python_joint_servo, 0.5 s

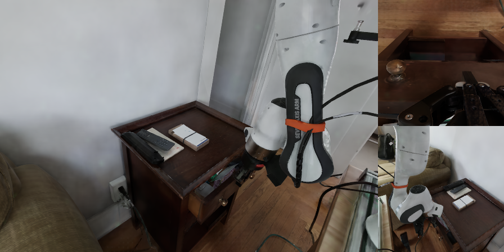R joints 5 50 -12 -150 -19 210 14, 362 -34 -56, 14 -1 -99, -1 100 -1, 1. Camera 190 447 450, 59 -62 -52, -69 -72 9
arm.servo_j([0.082, 0.870, -0.216, -2.622, -0.339, 3.661, 0.241])
arm.gripper.move(0.001)

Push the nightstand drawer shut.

arm.servo_j([0.053, 0.906, -0.197, -2.534, -0.342, 3.672, 0.237])
arm.gripper.move(0.000)
